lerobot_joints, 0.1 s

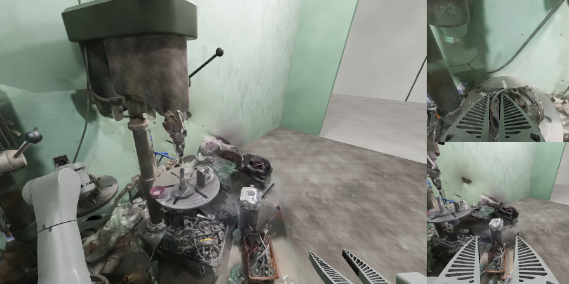R joints -147 6 15 -167 12 -1 12, 283 -258 130, 93 6 -36, 6 -100 0, 74. L joints 32 3 -27 -116 -19 70 40, 588 605 88, 56 64 -52, 75 -66 0, 20. Base. Camera 28 25 546, 91 -1 -42, 0 -100 1
{"right_j1.pos": -146.8, "right_j2.pos": 5.8, "right_j3.pos": 15.2, "right_j4.pos": -167.2, "right_j5.pos": 12.0, "right_j6.pos": -1.4, "right_j7.pos": 12.4, "right_grip.pos": 62, "left_j1.pos": 32.5, "left_j2.pos": 2.5, "left_j3.pos": -27.1, "left_j4.pos": -115.7, "left_j5.pos": -18.8, "left_j6.pos": 70.2, "left_j7.pos": 39.8, "left_grip.pos": 16, "forward.pos": 0.0, "left.pos": 0.0, "turn_left.pos": 0.0}

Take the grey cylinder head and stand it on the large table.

{"right_j1.pos": -144.0, "right_j2.pos": 3.0, "right_j3.pos": 22.3, "right_j4.pos": -165.9, "right_j5.pos": 18.2, "right_j6.pos": -2.8, "right_j7.pos": 15.9, "right_grip.pos": 43, "left_j1.pos": 33.7, "left_j2.pos": 2.5, "left_j3.pos": -27.0, "left_j4.pos": -118.7, "left_j5.pos": -19.7, "left_j6.pos": 71.9, "left_j7.pos": 39.3, "left_grip.pos": 0, "forward.pos": -0.3, "left.pos": 0.0, "turn_left.pos": 0.0}
